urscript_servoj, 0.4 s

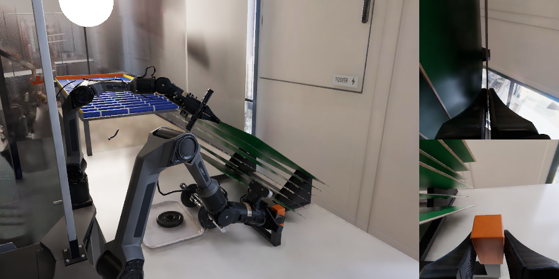R joints 15 116 -48 15 -42 -1, 489 -215 100, 93 5 -36, 3 -100 -6, 32. L joints -19 94 -88 -19 32 -86, 461 104 331, 75 -39 -54, 58 -1 82, 2. Camera -114 -886 610, 46 84 -29, 87 -48 0
servoj([0.2640, 2.0167, -0.8325, 0.2542, -0.7399, -0.0170]) # right
rq_move(174) # right
servoj([-0.3248, 1.6419, -1.5316, -0.3362, 0.5617, -1.4971]) # left
rq_move(249) # left

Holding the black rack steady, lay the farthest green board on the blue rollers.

rq_move(255) # right
servoj([-0.3244, 1.6379, -1.5864, -0.2916, 0.6173, -1.5455]) # left
rq_move(255) # left
